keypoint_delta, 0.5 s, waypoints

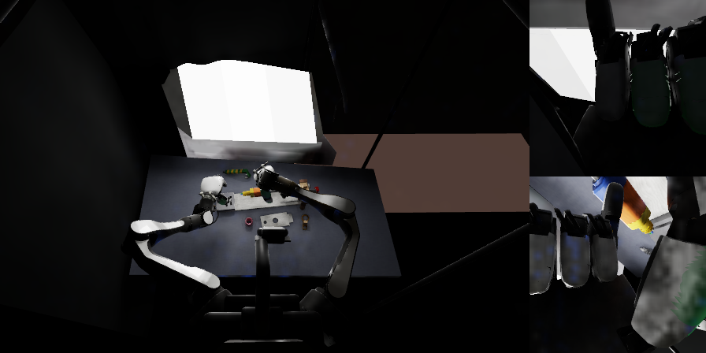R 30 1140 635, -10 92 -38, 10 -37 -93, 49, tips 28 111 72, 31 36 77, 19 75 5, 35 73 -7, 50 72 -24. L -165 1173 670, 75 54 38, -27 -26 93, 51, tips 37 -117 67, 38 -40 71, 19 -76 8, 34 -74 -5, 46 -74 -24. Camera 1294, 1 84 54, 100 -1 0

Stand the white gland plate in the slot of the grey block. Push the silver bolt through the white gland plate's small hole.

R489573349567491574573535594t501495499i500505499r500500500 L401534577444565482464533511t501504500i500496499l500500500
